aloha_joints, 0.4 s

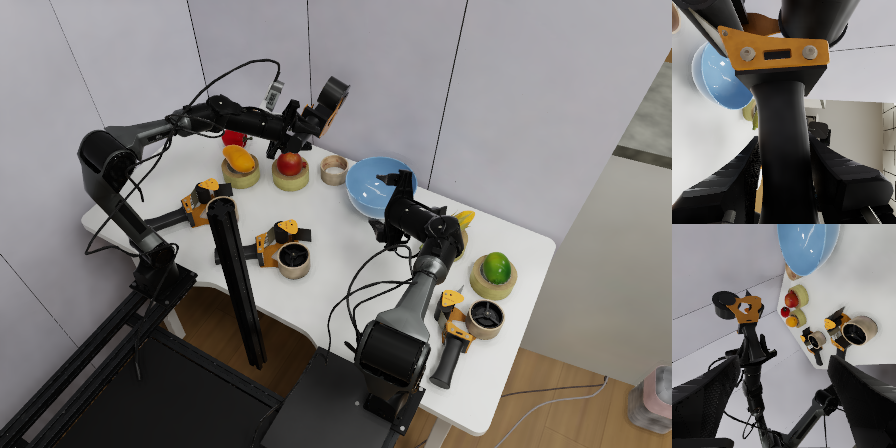R joints 2 59 -46 65 55 29, 254 -136 325, 47 77 -44, -55 -13 -82, 94. L joints -14 80 -61 -70 38 -6, 355 90 324, 54 -73 -42, 26 -33 91, 44. Camera -435 -399 1144, 56 30 -77, 48 -88 1
[-0.247, 1.393, -1.059, -1.214, 0.660, -0.105, 0.44, 0.040, 1.035, -0.811, 1.135, 0.962, 0.514, 0.94]

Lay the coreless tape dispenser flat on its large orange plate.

[-0.117, 1.448, -1.056, -1.153, 0.666, 0.055, 0.26, -0.041, 1.043, -0.779, 1.051, 0.953, 0.342, 0.94]
